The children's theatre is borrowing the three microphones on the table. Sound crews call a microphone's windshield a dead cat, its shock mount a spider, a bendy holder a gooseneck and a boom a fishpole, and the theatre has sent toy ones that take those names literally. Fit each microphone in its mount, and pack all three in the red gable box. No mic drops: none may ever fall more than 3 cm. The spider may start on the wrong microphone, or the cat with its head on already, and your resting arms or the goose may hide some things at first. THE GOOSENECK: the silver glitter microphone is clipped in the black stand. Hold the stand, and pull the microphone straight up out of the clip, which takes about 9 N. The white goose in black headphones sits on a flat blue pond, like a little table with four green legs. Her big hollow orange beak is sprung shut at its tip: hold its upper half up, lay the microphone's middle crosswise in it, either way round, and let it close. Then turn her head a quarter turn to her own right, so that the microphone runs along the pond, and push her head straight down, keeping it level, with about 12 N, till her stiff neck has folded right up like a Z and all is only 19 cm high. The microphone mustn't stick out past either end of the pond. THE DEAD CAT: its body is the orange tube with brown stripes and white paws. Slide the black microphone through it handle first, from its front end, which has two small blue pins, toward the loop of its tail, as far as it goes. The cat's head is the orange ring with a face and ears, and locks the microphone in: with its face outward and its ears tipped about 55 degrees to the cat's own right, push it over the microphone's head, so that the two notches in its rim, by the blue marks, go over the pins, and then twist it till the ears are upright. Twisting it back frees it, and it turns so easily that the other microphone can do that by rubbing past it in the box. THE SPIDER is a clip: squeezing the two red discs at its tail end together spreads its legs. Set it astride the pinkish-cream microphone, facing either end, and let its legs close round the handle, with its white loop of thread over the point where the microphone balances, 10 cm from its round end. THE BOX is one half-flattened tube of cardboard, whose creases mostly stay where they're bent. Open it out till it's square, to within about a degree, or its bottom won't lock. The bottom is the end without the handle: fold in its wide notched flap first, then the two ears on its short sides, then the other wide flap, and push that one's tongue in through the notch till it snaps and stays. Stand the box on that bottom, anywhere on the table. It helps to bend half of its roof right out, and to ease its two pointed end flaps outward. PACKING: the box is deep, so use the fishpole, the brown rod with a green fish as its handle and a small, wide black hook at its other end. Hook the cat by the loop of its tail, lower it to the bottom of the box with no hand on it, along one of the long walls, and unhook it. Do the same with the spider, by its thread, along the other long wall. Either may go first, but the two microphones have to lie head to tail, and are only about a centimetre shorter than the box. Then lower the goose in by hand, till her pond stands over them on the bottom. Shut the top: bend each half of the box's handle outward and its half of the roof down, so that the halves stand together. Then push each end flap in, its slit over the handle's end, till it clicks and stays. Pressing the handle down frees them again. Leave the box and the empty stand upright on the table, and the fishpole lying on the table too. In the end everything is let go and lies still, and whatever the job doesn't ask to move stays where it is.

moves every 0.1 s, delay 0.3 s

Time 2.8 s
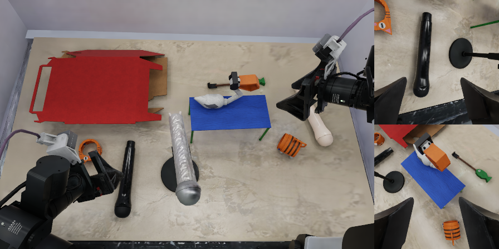C565 R563650342423541549559517579076 L456683298532565569586450506086

R462487504507475505500
R467491496505481505500
R471492492503485505500
R474491492503488505500
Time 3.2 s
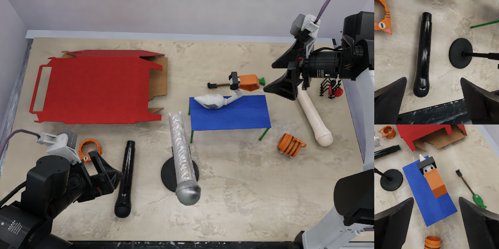C565 R554648353413539529536510593076 L456683298532565569586450506086

R475490495503489506500
R478492495503491506500
R481492495502492506500
R482491495502493505500
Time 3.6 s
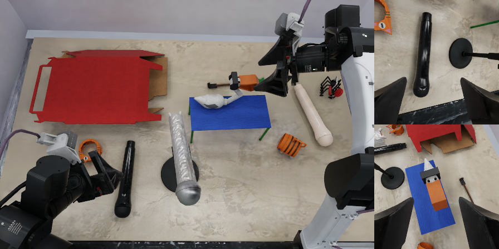C565 R548650354410539519524507597076 L456683298532565569586450506086

R481490496502493505500
R481491497502493505500
R483490495502493505500
R487489494502494505500
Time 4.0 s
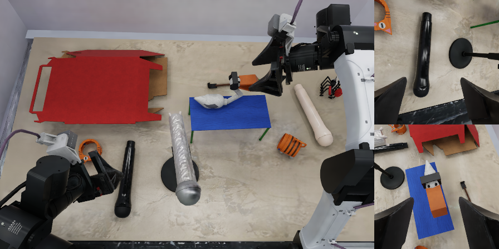C565 R545651355409539516520506598076 L456683298532565569586450506086

R489489493501496505500
R490488493501496506500
R490488493501496506500
R490487493501496506500
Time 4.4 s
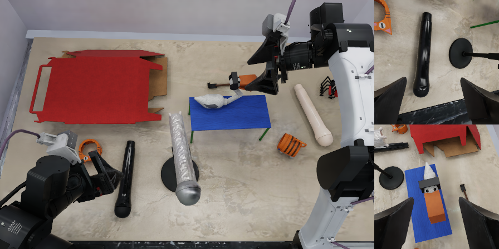C565 R543652356409539513517505598076 L456683298532565569586450506086

R490487493501496506500
R490487493500497506500
R490487493500497506500
R490487493500497506500
R490487493500496506500
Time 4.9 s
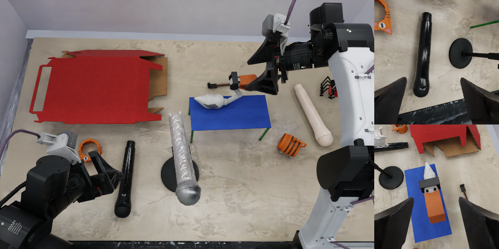C565 R543652356409539513516505599076 L456683298532565569586450506086

R490487493500496506500
R491488493500497505500
R491491493500497505500
R492492494500497504500
R492493494500497504500
R492493494500497504500
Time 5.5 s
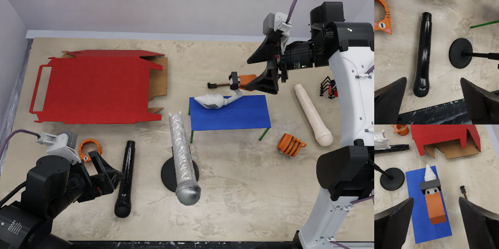C565 R542651355408538513516505599076 L456683298532565569586450506086

R492492494500497504500
R492492494500497504500
R492493494500497504500
R492492494500497504500
R493493494500497504500
R493493494500497504500
R493492494500497504500
R493492494500498504500
R493492494500498504500
R487499495501495504500
R482506495502493504500
R479512495501492505500
R479516496501492505500
R482514498501493505500
R484512499502494505500
R487508499501495505500
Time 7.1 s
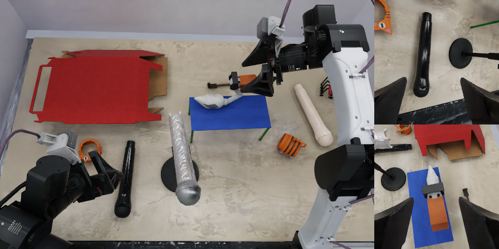C565 R539654354408538509512505599076 L456683298532565569586450506086

R487508498501495505500
R488505498501495505500
R487506498501495505500
R488505497500495504500
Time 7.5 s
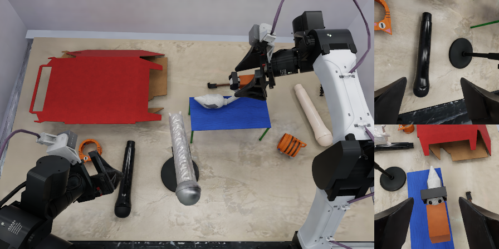C565 R536659354407537506508505600076 L456683298532565569586450506086

R489503497500496504500
R491501497500497504500
R493498496500497504500
R493497496500497504500
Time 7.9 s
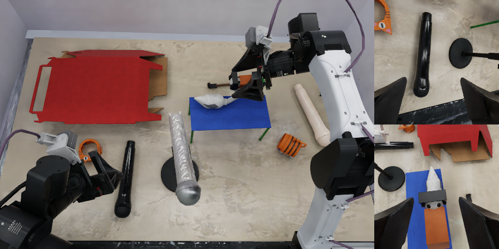C565 R535661355407537504506504600076 L456683298532565569586450506086

R496494495500498503460
R499492495499500503460
R499492495498500503460
R499492495499500502483
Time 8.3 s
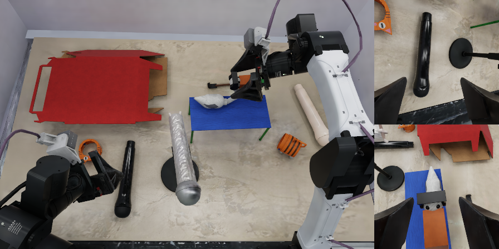C565 R534661355407537504505504600071 L456683298532565569586450506086

R499492495499500502484
R499492495499500502484
R499492495499500503485
R499492495
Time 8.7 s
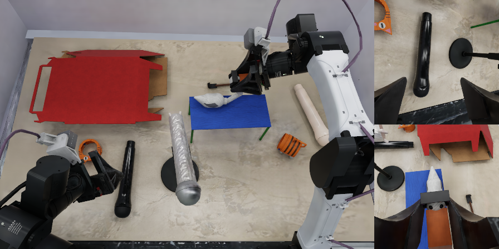C565 R534661355407536504505504600037 L456683298532565569586450506086

R499492495
R499492495
R499492495
R498492495
R498492495
R498492495
R499492495
R499492495
R499492495
R498492495
R498492495
R498492495
R498492495
R498492495
R498492495
R498492495
R498492495
R498492495
R498492495
R499500495497506500490
R500508496495513497490
R501509497495520496490
R501510501494524496490
R500510506493527496490
R499510509493529497490
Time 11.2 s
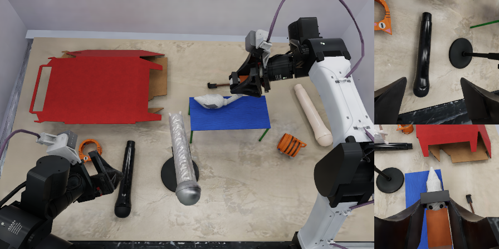C565 R534661353407535508510503599037 L456683298532565569586450506086

R500511511493530497490
R500511511493531498490
R501512511493531498490
R502513510493532498490
